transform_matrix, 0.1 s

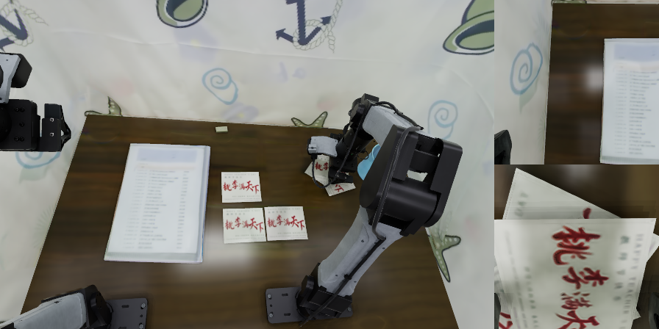R 350 -364 26, 2 -1 -100, 97 -25 2, 98. L 269 276 309, 46 1 -89, 0 -100 -2, 98. Camera -3 -5 706, 47 -14 -87, -7 -99 12
right matrix: 0.249 0.968 0.021 0.350 0.969 -0.249 -0.007 -0.364 -0.001 0.022 -1.000 0.026; gripper: 0.098
left matrix: 0.887 -0.002 0.463 0.269 -0.009 -1.000 0.013 0.276 0.462 -0.016 -0.886 0.309; gripper: 0.098

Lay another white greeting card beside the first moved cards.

right matrix: 0.249 0.969 0.004 0.348 0.969 -0.249 -0.004 -0.364 -0.003 0.005 -1.000 0.020
left matrix: 0.886 -0.002 0.463 0.269 -0.009 -1.000 0.013 0.276 0.463 -0.016 -0.886 0.309
